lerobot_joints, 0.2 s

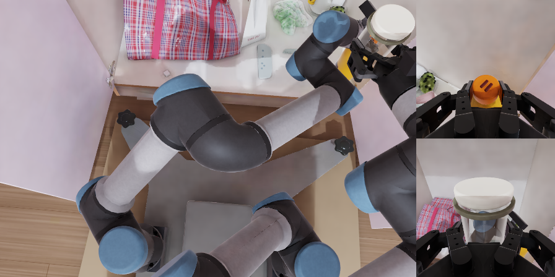R joints -234 -134 122 -129 -33 -35, 426 -258 572, 93 15 -34, 16 -99 0, 61. L joints -231 -41 59 -160 -99 7, 669 -425 283, 37 -70 -61, -89 -46 -1, 39. Camera 50 36 1042, 32 2 -95, 8 -100 0
{"right_j1.pos": -233.9, "right_j2.pos": -133.9, "right_j3.pos": 122.2, "right_j4.pos": -128.9, "right_j5.pos": -32.9, "right_j6.pos": -34.6, "right_grip.pos": 71, "left_j1.pos": -231.0, "left_j2.pos": -41.4, "left_j3.pos": 59.4, "left_j4.pos": -159.6, "left_j5.pos": -98.8, "left_j6.pos": 7.3, "left_grip.pos": 46}

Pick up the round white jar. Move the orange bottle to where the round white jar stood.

{"right_j1.pos": -233.9, "right_j2.pos": -133.9, "right_j3.pos": 122.2, "right_j4.pos": -128.9, "right_j5.pos": -32.9, "right_j6.pos": -34.6, "right_grip.pos": 24, "left_j1.pos": -230.8, "left_j2.pos": -41.0, "left_j3.pos": 59.5, "left_j4.pos": -159.9, "left_j5.pos": -98.9, "left_j6.pos": 7.3, "left_grip.pos": 0}
